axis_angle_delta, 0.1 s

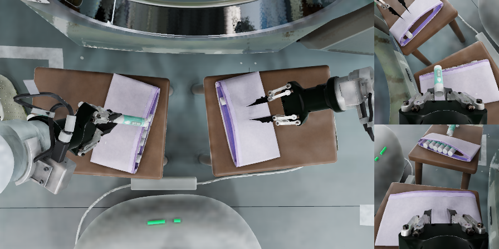R 459 -197 288, -17 68 -71, 97 25 0, 30. L 445 101 367, 16 -40 -90, -85 42 -33, 18. Camera 452 -2 956, -3 -6 -100, 0 -100 6

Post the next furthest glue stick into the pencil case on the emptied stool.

right position: 0.0 0.0 0.0; rotation: -0.10 0.11 -0.99 0.1; gripper: 3.0
left position: -0.5 -2.7 -1.2; rotation: -0.70 0.44 0.57 9.6; gripper: 0.0
